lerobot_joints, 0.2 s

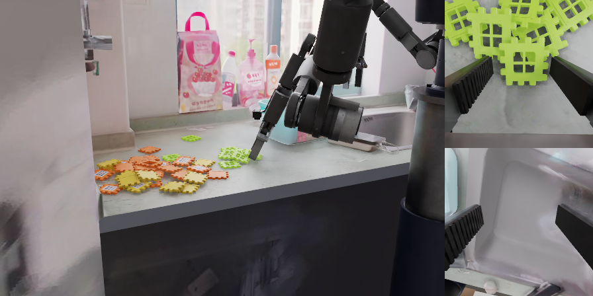R joints -57 64 90 -102 34 134 12, 466 -414 138, -1 4 -100, -4 -100 -4, 75. L joints -108 -105 155 -87 14 112 -94, 477 124 15, 33 23 -92, 55 -84 -1, 66. Camera -306 1113 409, 65 -71 -29, -74 -67 0
{"right_j1.pos": -56.9, "right_j2.pos": 63.8, "right_j3.pos": 89.7, "right_j4.pos": -102.0, "right_j5.pos": 34.1, "right_j6.pos": 134.0, "right_j7.pos": 12.0, "right_grip.pos": 100, "left_j1.pos": -108.4, "left_j2.pos": -104.9, "left_j3.pos": 155.0, "left_j4.pos": -87.0, "left_j5.pos": 13.6, "left_j6.pos": 111.6, "left_j7.pos": -93.7, "left_grip.pos": 88}

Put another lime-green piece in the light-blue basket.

{"right_j1.pos": -56.9, "right_j2.pos": 63.8, "right_j3.pos": 89.7, "right_j4.pos": -102.0, "right_j5.pos": 34.1, "right_j6.pos": 134.0, "right_j7.pos": 12.0, "right_grip.pos": 100, "left_j1.pos": -108.2, "left_j2.pos": -104.8, "left_j3.pos": 155.0, "left_j4.pos": -86.9, "left_j5.pos": 13.7, "left_j6.pos": 111.3, "left_j7.pos": -93.7, "left_grip.pos": 78}
